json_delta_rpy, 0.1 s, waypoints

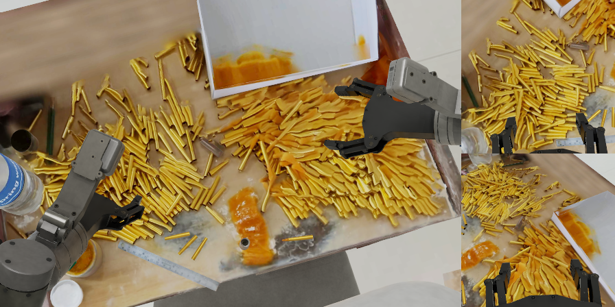R 342 -155 160, 41 75 -52, 88 -48 -1, 72. L 332 178 148, 45 -33 -83, -65 -76 -5, 72. Camera 152 57 993, 21 -6 -98, -28 -96 0

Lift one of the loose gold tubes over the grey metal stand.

{"right": {"position": {"x": -33.6, "y": 14.7, "z": -17.8}, "rotation": {"roll": 0.5, "pitch": -0.2, "yaw": 13.5}}, "left": {"position": {"x": -35.5, "y": 0.8, "z": -19.6}, "rotation": {"roll": 3.6, "pitch": 4.7, "yaw": -8.4}}}
